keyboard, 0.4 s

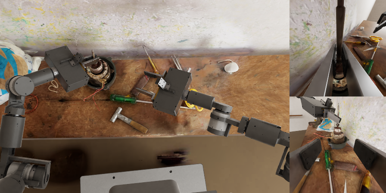R -4 1045 422, -88 25 40, 41 1 91, 64. L -188 1030 509, 74 42 52, 58 -1 -81, 7. Camera 1195, 0 94 33, 100 0 0

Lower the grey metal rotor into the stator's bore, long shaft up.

L> f11 s1 x7
